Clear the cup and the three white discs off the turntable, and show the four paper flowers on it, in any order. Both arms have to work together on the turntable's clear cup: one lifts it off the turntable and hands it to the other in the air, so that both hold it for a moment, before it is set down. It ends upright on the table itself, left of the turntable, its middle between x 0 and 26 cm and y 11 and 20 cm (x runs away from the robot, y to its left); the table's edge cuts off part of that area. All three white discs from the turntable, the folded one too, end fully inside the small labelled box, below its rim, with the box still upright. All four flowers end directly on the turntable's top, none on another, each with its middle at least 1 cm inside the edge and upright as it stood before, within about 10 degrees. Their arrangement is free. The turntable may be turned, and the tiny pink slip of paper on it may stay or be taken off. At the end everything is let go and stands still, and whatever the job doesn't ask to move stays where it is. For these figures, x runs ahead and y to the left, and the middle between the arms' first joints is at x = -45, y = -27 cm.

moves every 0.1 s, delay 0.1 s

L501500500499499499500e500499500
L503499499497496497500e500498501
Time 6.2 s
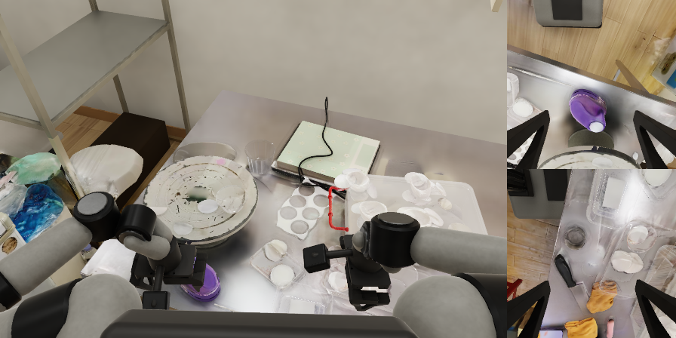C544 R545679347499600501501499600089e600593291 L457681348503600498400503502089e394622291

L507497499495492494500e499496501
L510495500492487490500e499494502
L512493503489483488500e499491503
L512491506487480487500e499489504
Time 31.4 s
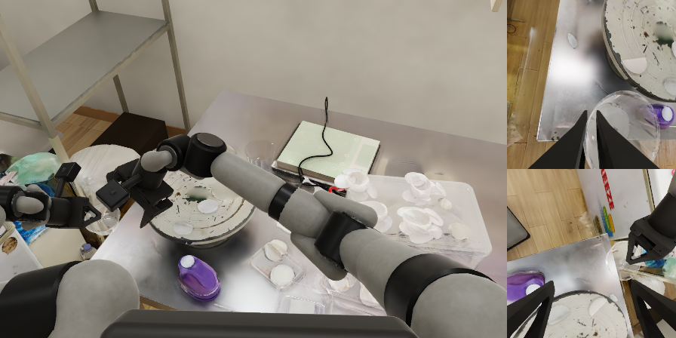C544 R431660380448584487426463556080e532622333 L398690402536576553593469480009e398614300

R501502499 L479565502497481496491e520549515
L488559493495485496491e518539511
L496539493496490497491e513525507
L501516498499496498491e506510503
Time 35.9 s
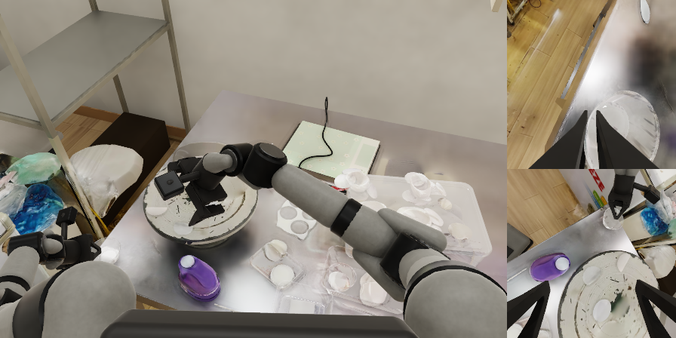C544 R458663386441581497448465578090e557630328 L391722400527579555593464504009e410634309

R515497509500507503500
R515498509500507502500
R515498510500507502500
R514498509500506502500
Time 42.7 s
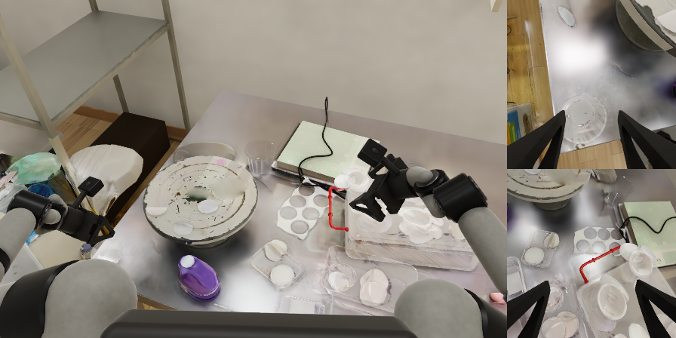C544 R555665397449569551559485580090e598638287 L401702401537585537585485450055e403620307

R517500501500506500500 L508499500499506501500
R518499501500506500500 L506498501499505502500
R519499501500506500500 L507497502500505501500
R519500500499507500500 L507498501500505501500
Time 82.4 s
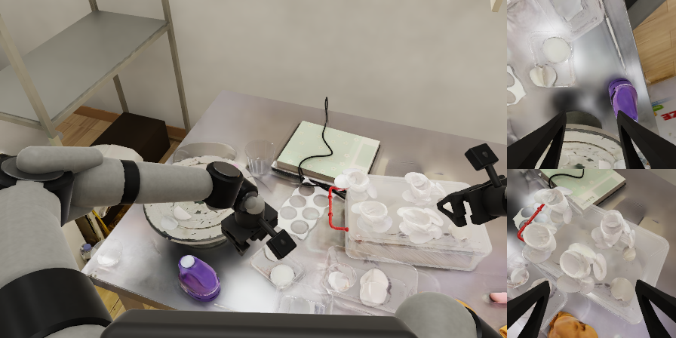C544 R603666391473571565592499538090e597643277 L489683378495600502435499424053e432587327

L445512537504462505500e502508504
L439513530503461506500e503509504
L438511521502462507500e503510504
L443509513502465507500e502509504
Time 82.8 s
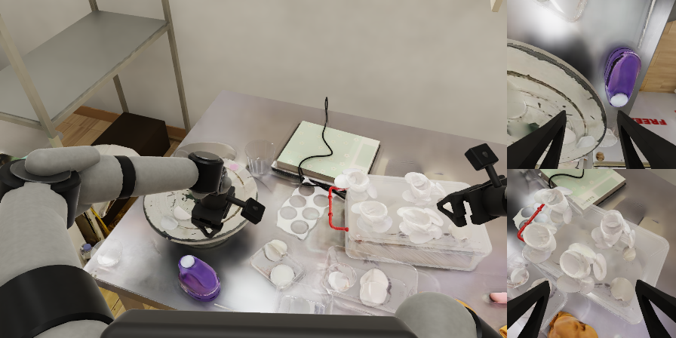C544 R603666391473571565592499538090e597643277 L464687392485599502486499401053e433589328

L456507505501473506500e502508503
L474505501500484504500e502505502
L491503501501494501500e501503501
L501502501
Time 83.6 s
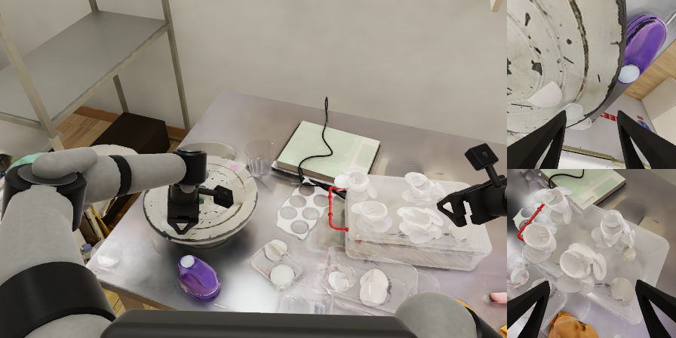C544 R603666391474571565592499538090e597643277 L451689394479598499513501401053e434591329

hold
hold
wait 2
L495501503500508500495
L490502506500515500495
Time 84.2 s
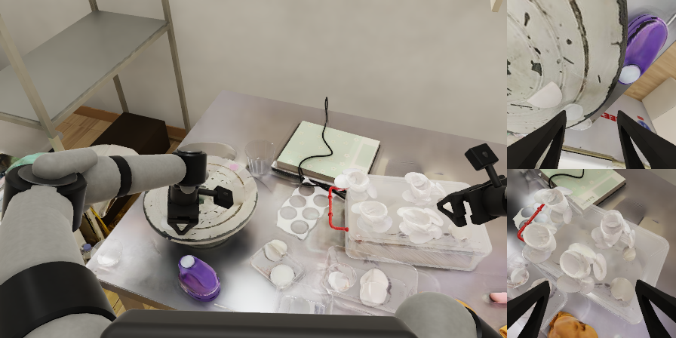C544 R603666391474571565592499538090e597643277 L452689395481598500510502400051e433591328

L484501506500517501491
L482501504499514502493
L486499504500510502500
L488498504500510501500
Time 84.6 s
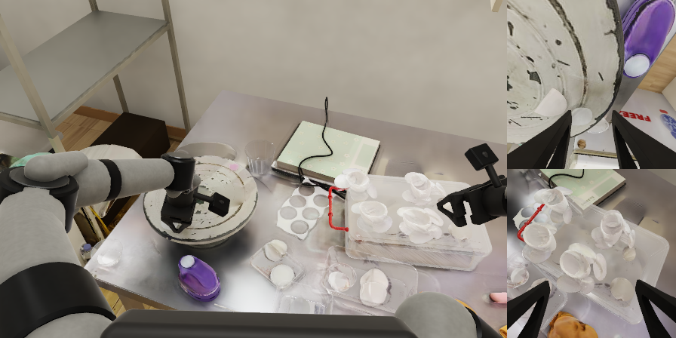C544 R603666391474571565592499538090e597643277 L449691397480598503489501401042e431591327

L489499504500511501500
L486499505500510501500
L488499503500506501500
L489499502500506501500
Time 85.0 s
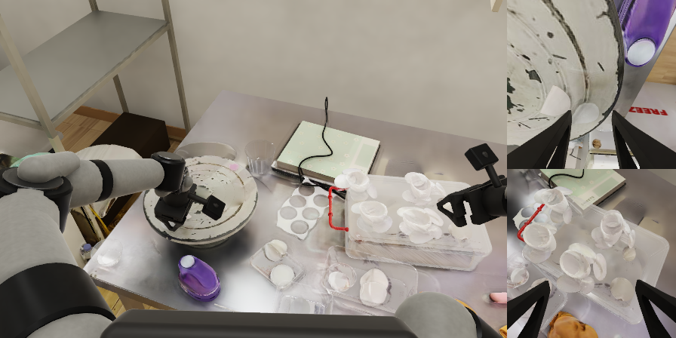C544 R603666391474571565592500538090e597643277 L446691398481598505477501403042e430591326

L491500502500508501500
L489500503500508502500
L489500503500507502500
L490500502500506501500
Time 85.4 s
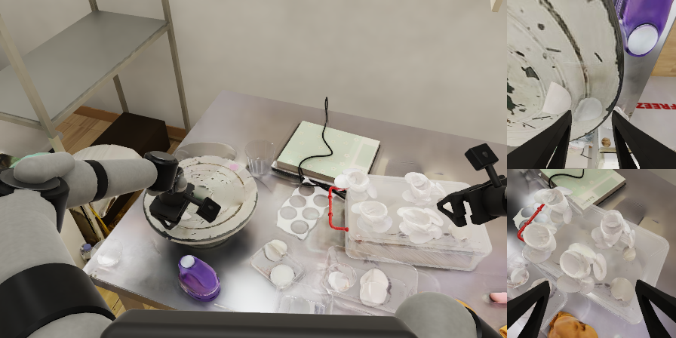C544 R603666391474571565592500538090e597643277 L445692399482598507466501406042e429590326

L490500502500506501500
L490500502500506501500
L490500501500506501500
L491500501500506501500
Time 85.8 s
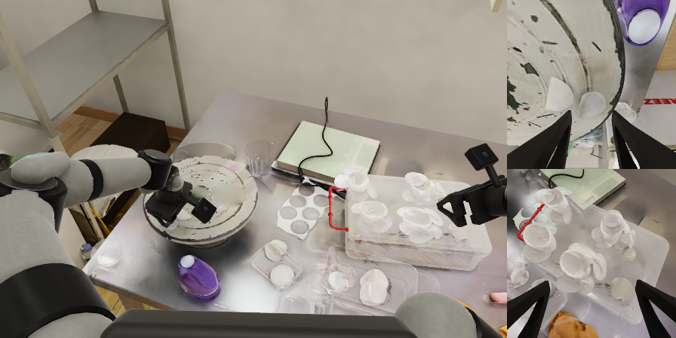C544 R603666391474571565592500538090e597643277 L443691401483598509459501409042e429590326

L490501502500506501500
L490501502500506501500
L492502501500503501500
L495504499
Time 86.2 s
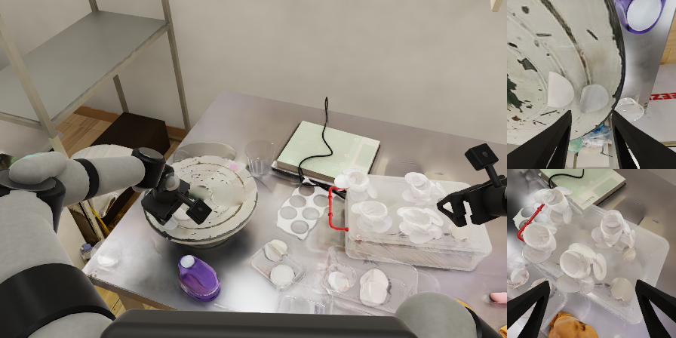C544 R603666391474571565592500538090e597643277 L441691402483598511453502412042e428590325

L497506498
L496504499
L497502500
L497501500
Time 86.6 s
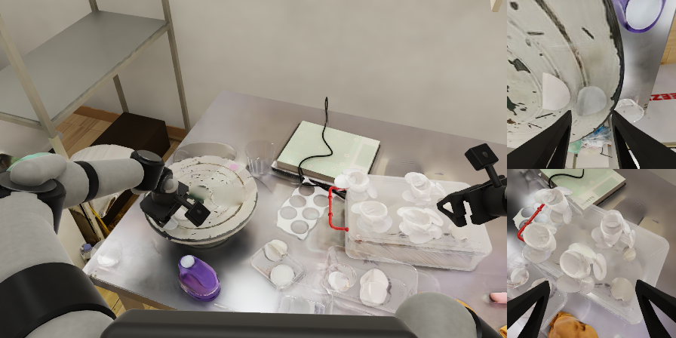C544 R603666391474571565592500538090e597643277 L440693402483598511453501412042e428591326

L498500500
L498500500
L498501500
L498501500
L498501499
L498500499
L498500500
L498500500
L498500499
L497500499
hold
L498502500
L498504499
L497505498
L497504499
L498504500
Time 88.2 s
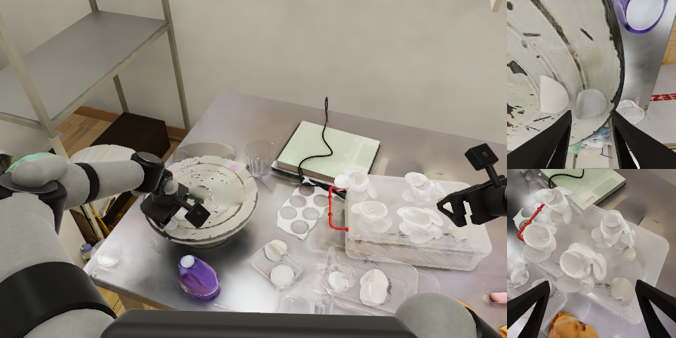C544 R603666391474571565592500538090e597643277 L440694401483598511453501412042e428592326

L498505499
L499504499
L498503500
L497503500
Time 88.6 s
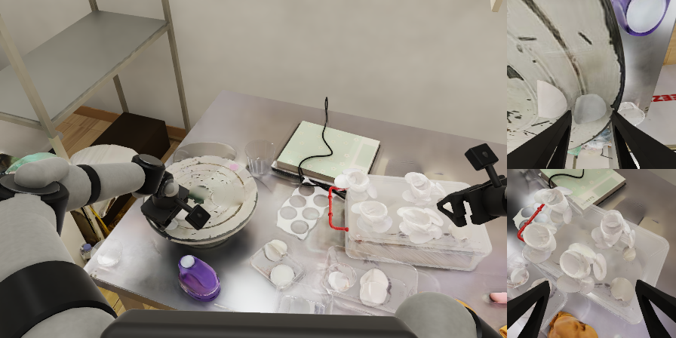C544 R603666391474571565592500538090e597643277 L441695401483598510453501412042e428593326

L497504500
L498504500
L498503500
L499504499
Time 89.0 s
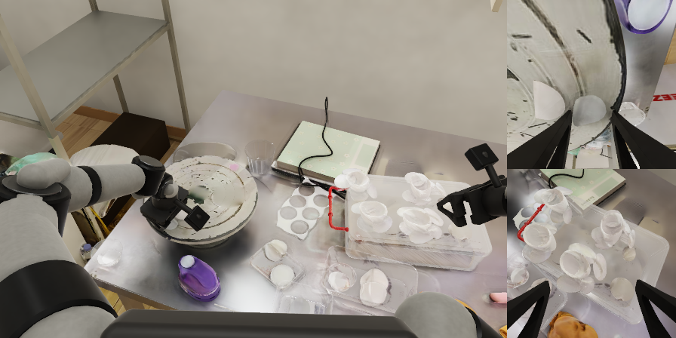C544 R603666391474571565592500538090e597643277 L440696401482598511453501412042e428593326

L500503499
L500503499
L500503498
L500503498
L501503498
L500504498
L500503498
L501503498
L501503498
L500503498
L500503498
L500503498
L500503498
L500503498500501500495
L500503499500501500495
L500502500500500500491
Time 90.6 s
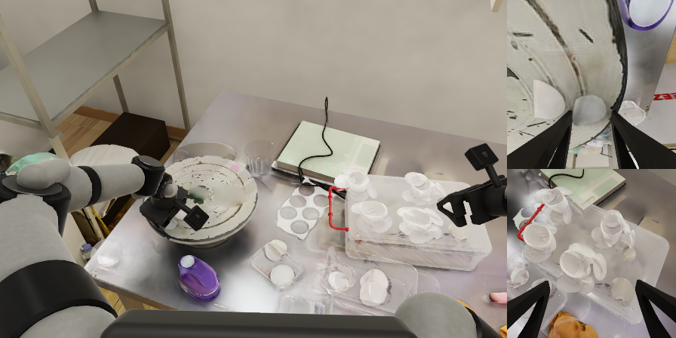C544 R603666391474571565592500538090e597643277 L439696402482598511453501412038e428593326

L502502499499500500491
L503503498499501500491
L503503498500501500491
L504503498500501500495
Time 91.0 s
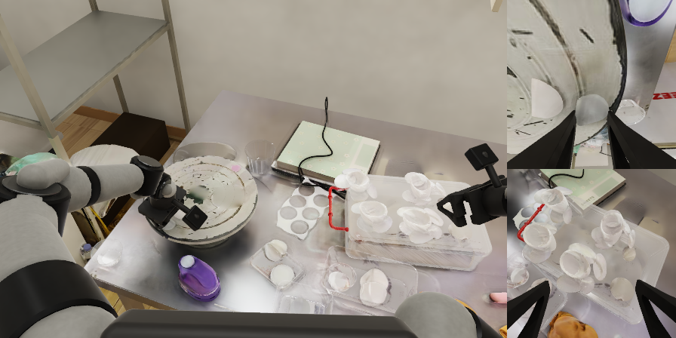C544 R603666391474571565592500538090e597643277 L438696402481598511453501412032e428593326

L503502499500501500495
L503498499500501500495
L503494499499501500505
L503489499
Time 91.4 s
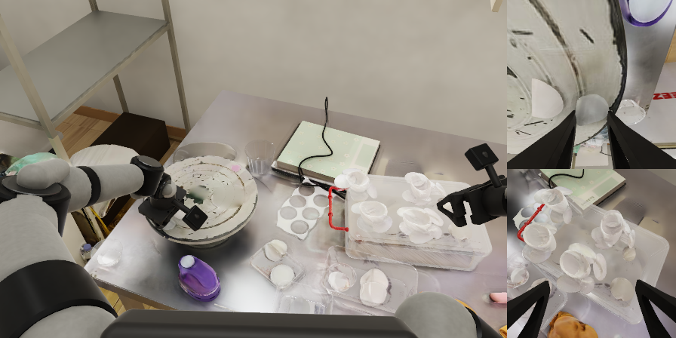C544 R603666391474571565592500538090e597643277 L439696402482598511453501412032e428593326

L500484500
L499481500
L496482501
L496489499
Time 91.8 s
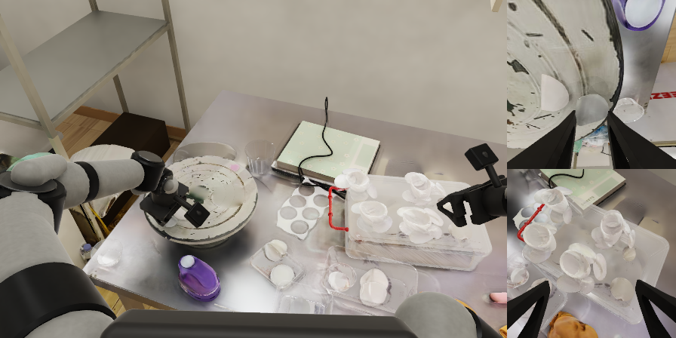C544 R603666391474571565592500538090e597643277 L440691402482598511453501412032e428591325

L497495498
L498498498
L498498498
L498498498
L498497499
L498497498
L498498498
L498497499
L498497499
L498497499
L498497499
L498497499
L520493497498506498500e502495500
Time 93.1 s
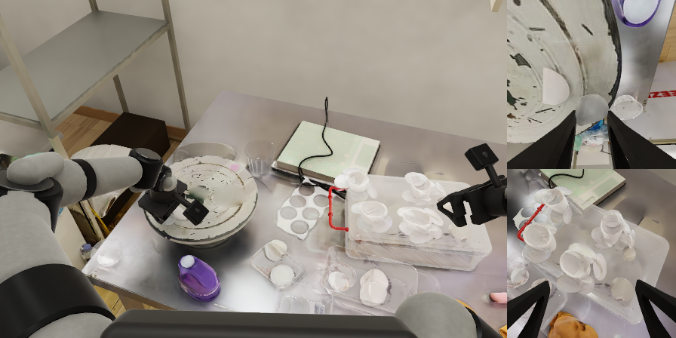C544 R603666391474571565592500538090e597643277 L440691401482598511453501412032e429589325

L572484487495521494500e511487503
L626473468492539490500e522478506
L595478476494529493500e518484505
L587476462494530496500e520483504
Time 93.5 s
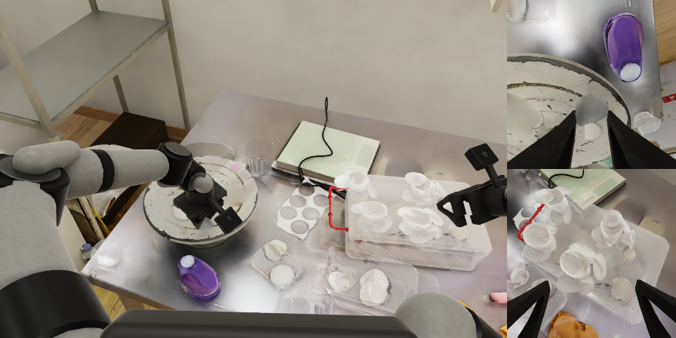C544 R603666391474571565592500538090e597643277 L478683390496600505422500438032e433584326

L576476445492534499500e519480501
L574480443492533498500e519483502
L536487477498514499500e511491501
L500496501
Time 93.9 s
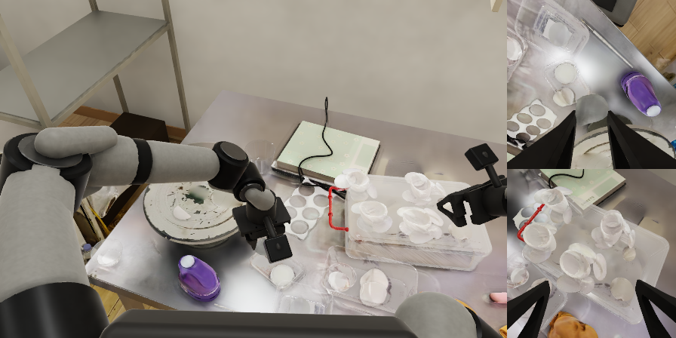C544 R603666391474571565592500538090e597643277 L500677370498600497405497469032e439579327

L494500504
L496500503
L497500502
L497500502
L497500502
L497499502
L497499502
L498499502
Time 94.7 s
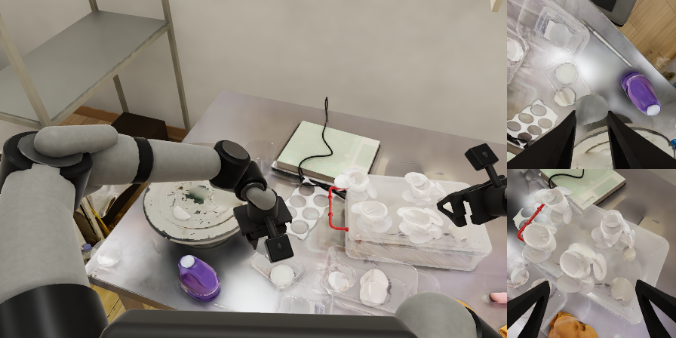C544 R603666391474571565592500538090e597643277 L499677371498600497405497468032e440579327

L498500502
L498500502
L498500502
L498500502
L498499502
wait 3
L505511500500503500500e504508505
L521538495498509500500e517528516
L544568483495517498500e532552526
L565583464492523495500e543566525
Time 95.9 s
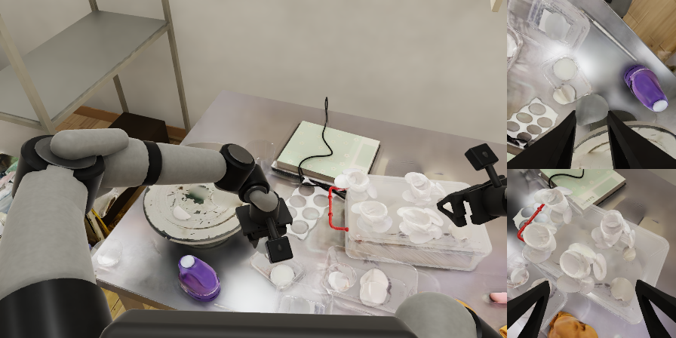C544 R603666391474571565592500538090e597643277 L504689373495600499403495477032e446587330

L568573457493521493500e543562516
L552545466495514494500e531542507
L527518481497507497500e514519502
L508503496
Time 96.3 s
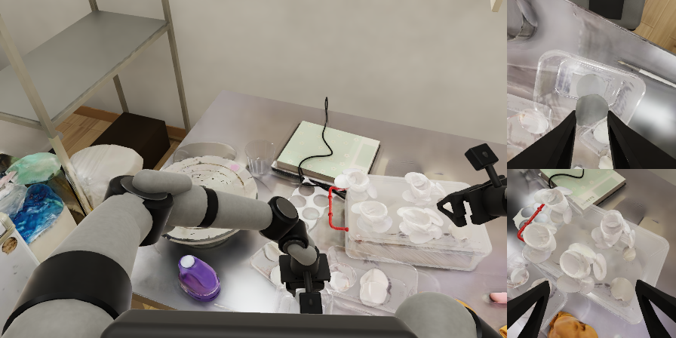C544 R603666391474571565592500538090e597643277 L522710359500600491400500498032e457605335

hold
L503499500
L503499500
L503499500
L503499500
L503499500
L502500500
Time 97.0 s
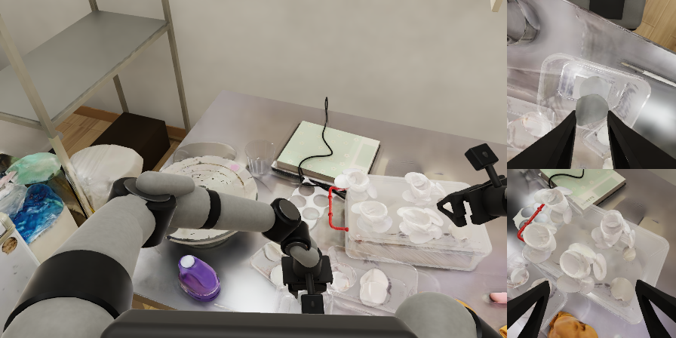C544 R603666391474571565592500538090e597643277 L522710359500600492400500498032e458605335

L502500500
L502499499
L502499499
L503499499
L503500499
L503505498
L502511499
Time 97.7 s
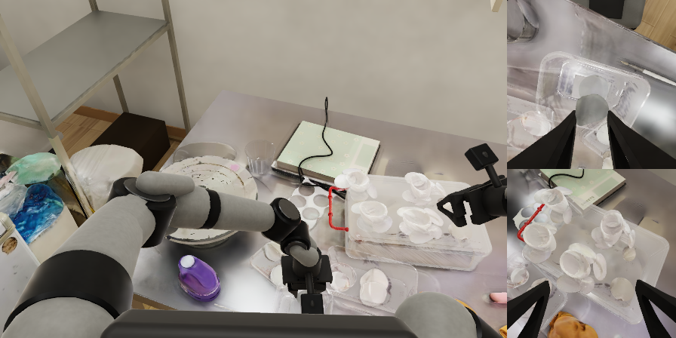C544 R603666391474571565592500538090e597643277 L522710360499600492400499498032e458606335

L503515497
L504516495
L504515495
L503516495
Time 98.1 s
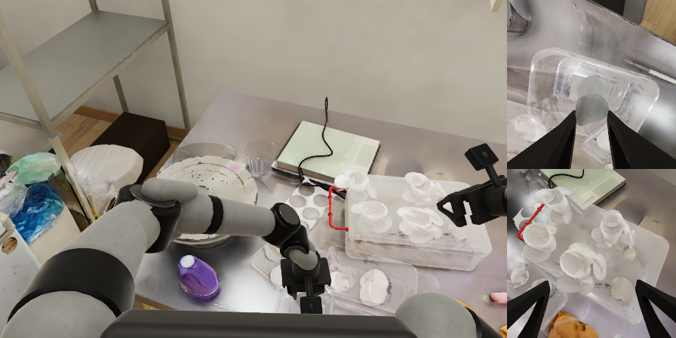C544 R603666391474571565592500538090e597643277 L522716361500600493400499497032e460610335

L503515494
L503514494
L503513496
L503509496499501499514
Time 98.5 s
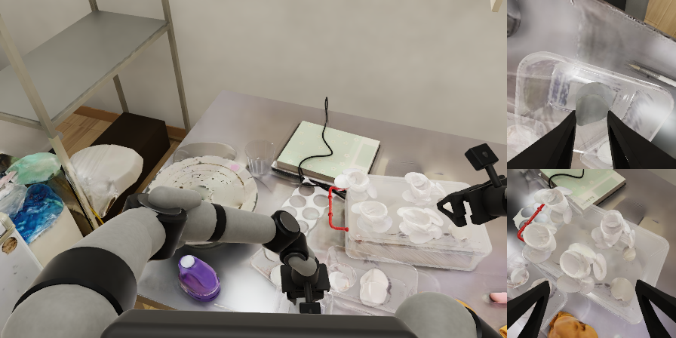C544 R603666391474571565592500538090e597643277 L522721361500600493400499497032e461613335

L504504495499501499508
L504501496
L503500497
L503501497
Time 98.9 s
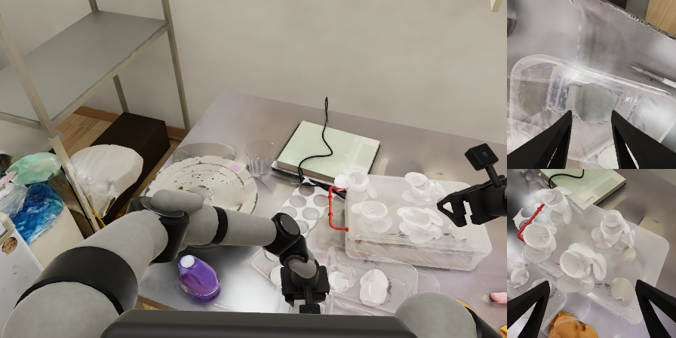C544 R603666391474571565592500538090e597643277 L522722360500600492400500497041e461614335

L503501497
L503495497
L503489497
L502485497
L500483499
L499484500
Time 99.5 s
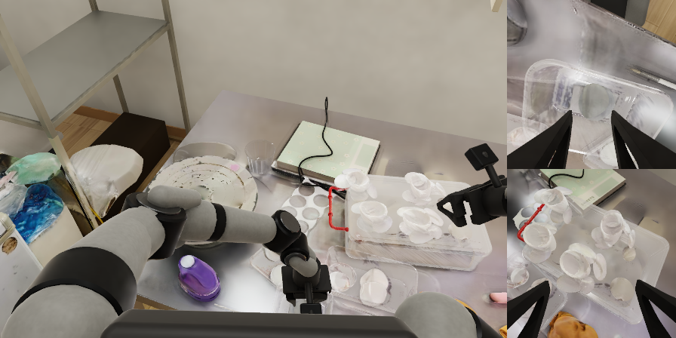C544 R603666391474571565592500538090e597643277 L523717359501600491400500499041e460611335

L500486501
L501486500501499500516
L501485499500500500516
L501483499500500500510
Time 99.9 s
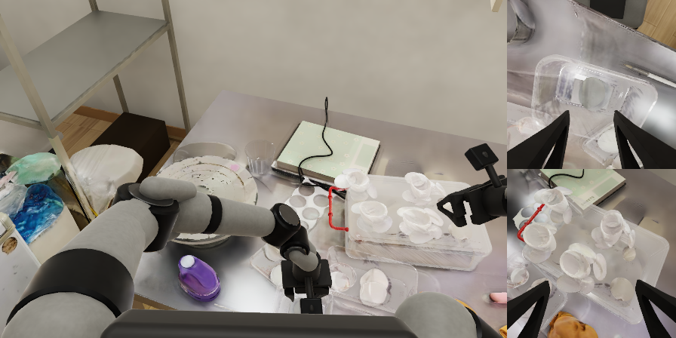C544 R603666391474571565592500538090e597643277 L522712359500600492400500498055e458607335

L500484500
L502483499
L502489501
L501489501
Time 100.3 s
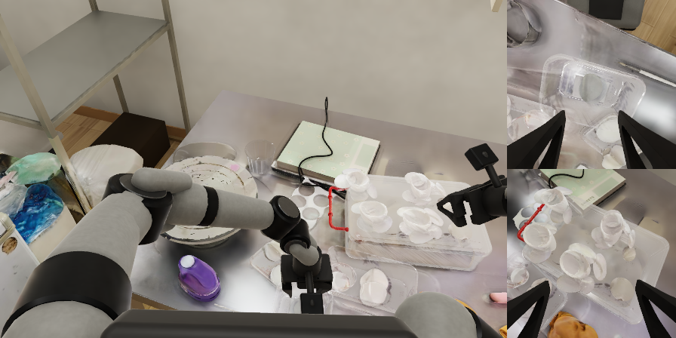C544 R603666391474571565592500538090e597643277 L522707359500600492400500498055e457603335

L501487499
L502483500
L502483501
L502483500
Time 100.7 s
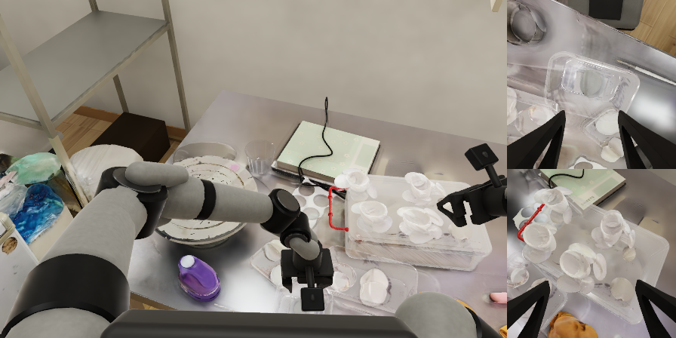C544 R603666391474571565592500538090e597643277 L522701359500600492400500498055e456600335

L501490499
L502489500
L501487499
L502483500
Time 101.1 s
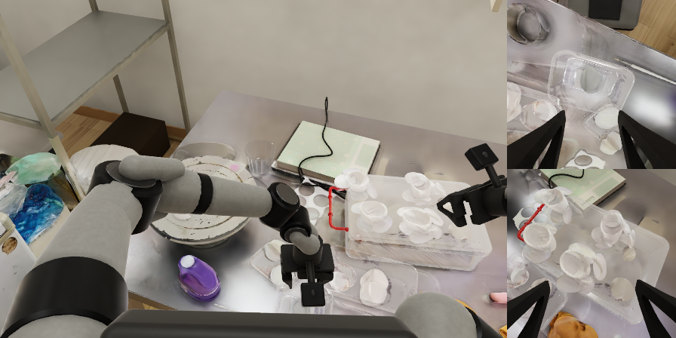C544 R603666391474571565592500538090e597643277 L522697359500600492400500498055e455596335

L502483500
L502483499
L502489498
L502495499
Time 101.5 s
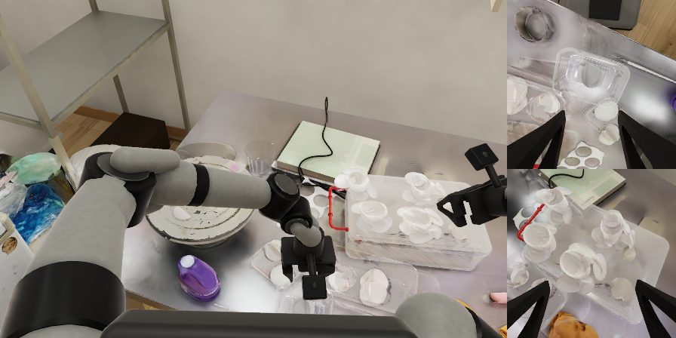C544 R603666391474571565592500538090e597643277 L522692360500600492400500498055e454593334

L501499498
L501499498
L501499498
L502499498
L502499498
L502499498
L502499498
L502499498
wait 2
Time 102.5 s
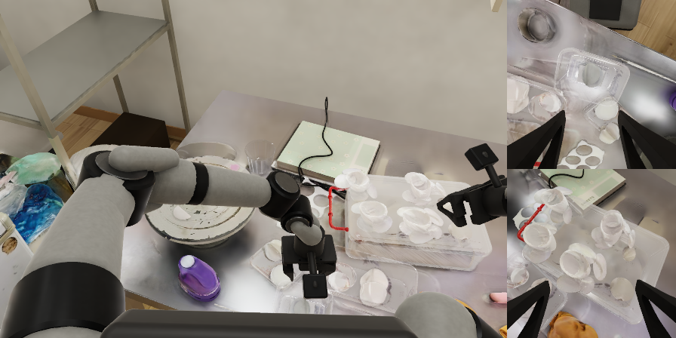C544 R603666391474571565592500538090e597643277 L522691359500600492400500498055e453593334

hold
L501499502500499499500e498502500
L501495511500497497500e493506500
L497492523501494496500e486511501
L488492534502491495500e479517500
L477493543502488495500e473522498
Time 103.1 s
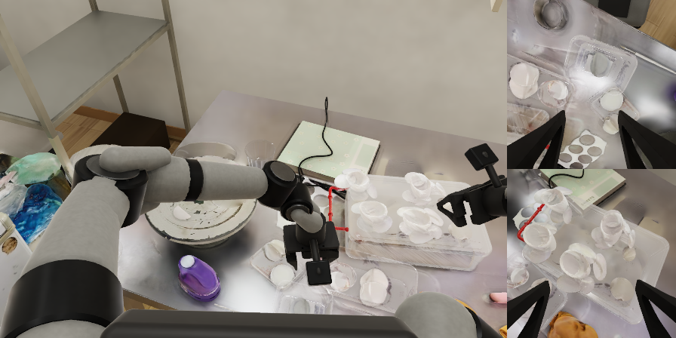C544 R603666391474571565592500538090e597643277 L524686368508600494401507491055e448596334

L462494551502484497500e470526496
L443499555502480499500e467528493
L425506553501479501500e465529490
L410513547500478503500e466528487
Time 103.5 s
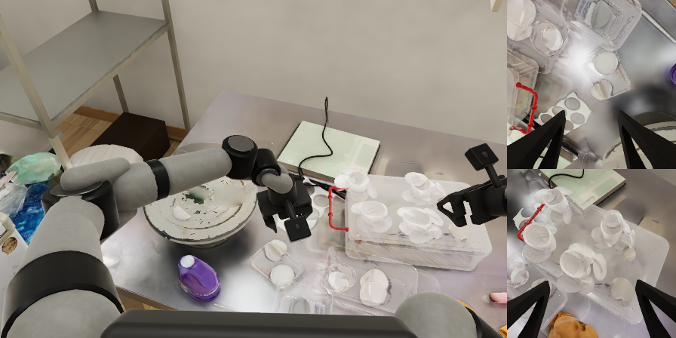C544 R603666391474571565592500538090e597643277 L506680392513599502406513467055e436605333

L400518538499477505500e467526485
L397521525498478507500e470524483
L401521514498481508500e473521483
L414520504497484508500e478517484
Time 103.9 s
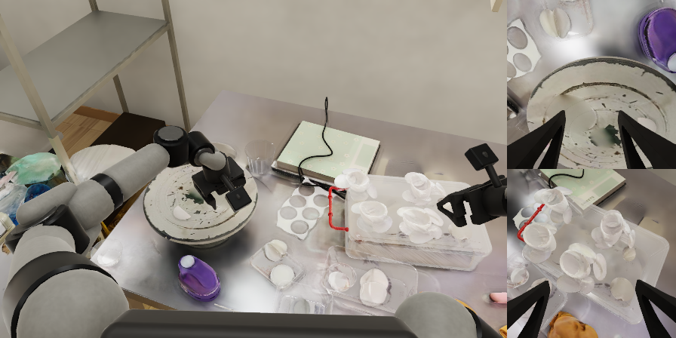C544 R603666391474571565592500538090e597643277 L468684408504600506420507440055e425613328

L433517498497488506500e484512487
L459513495498493504500e490507492
L483508495498498502500e496504496
L495505497
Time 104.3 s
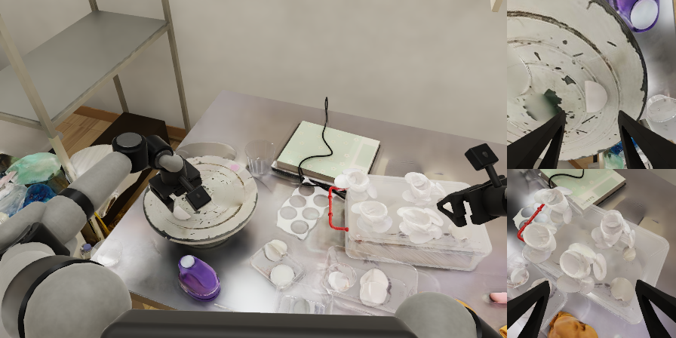C544 R603666391474571565592500538090e597643277 L449687408498600504428501431055e420617324

L499503499
L499504499
L499504499
L499504499
L499504499
L499504499
L498503499
L499503499
L499504499
L499504499
L498503499
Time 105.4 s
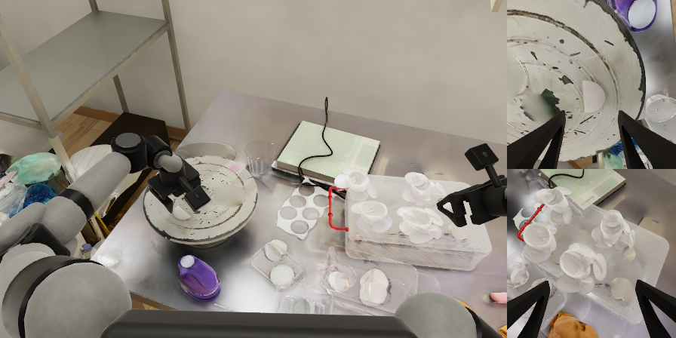C544 R603666391474571565592500538090e597643277 L449687408498600504427501431055e420617324

L498503498
L498507499500500500496
L498510499
L498513499
L499512499
L500511499
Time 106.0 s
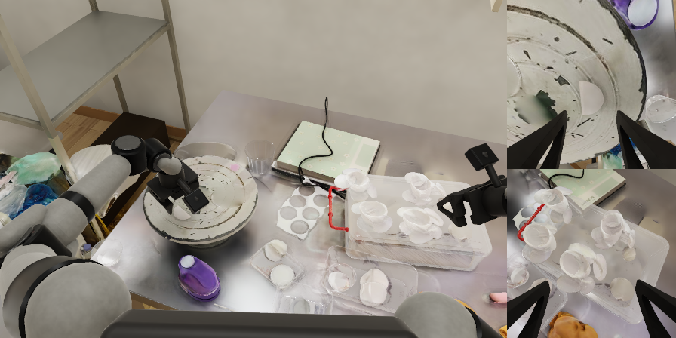C544 R603666391474571565592500538090e597643277 L448690408498600504427501431052e420618324

L499509499
L499509499
L499509499e503498503
L500509500e504498503
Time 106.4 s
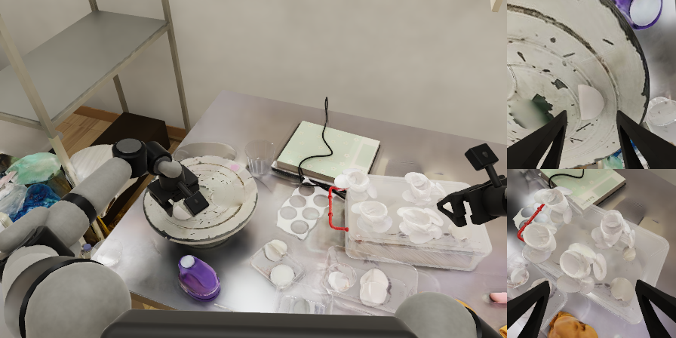C544 R603666391474571565592500538090e597643277 L448692409498600504428501431052e421619325

L500509499
L502504501
L501505501
L499506500
